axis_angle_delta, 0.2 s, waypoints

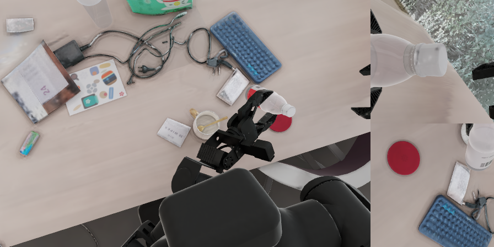R 256 -506 217, 34 48 -81, 82 -57 0, 108. L 293 -282 205, 43 -87 -25, -74 -19 -65, 62. Camera 148 22 1062, 18 -6 -98, -29 -96 0

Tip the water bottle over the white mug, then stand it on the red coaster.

right position: 0.0 0.0 0.0; rotation: -0.56 0.65 0.52 0.2
left position: -1.7 -4.1 -1.6; rotation: -0.29 0.95 -0.12 12.9; gripper: 2.0
